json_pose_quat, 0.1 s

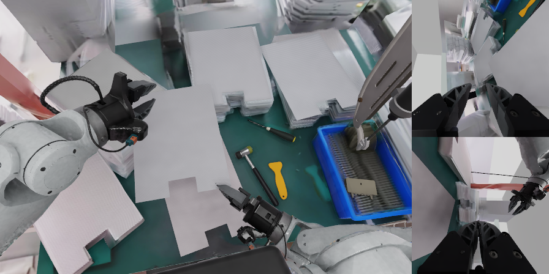R 232 -70 168, 74 67 -4, 2 3 100, 2. L 422 53 342, 62 -61 -49, -40 29 -87, 30. Camera 97 0 790, 40 -9 -91, -21 -98 0
{"right": {"position": [0.232, -0.070, 0.168], "rotation": [0.285, 0.291, 0.659, 0.633], "gripper": 0.002}, "left": {"position": [0.422, 0.053, 0.342], "rotation": [0.178, -0.365, 0.783, -0.470], "gripper": 0.030}}

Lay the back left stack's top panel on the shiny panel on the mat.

{"right": {"position": [0.206, -0.084, 0.163], "rotation": [0.267, 0.285, 0.669, 0.633], "gripper": 0.000}}
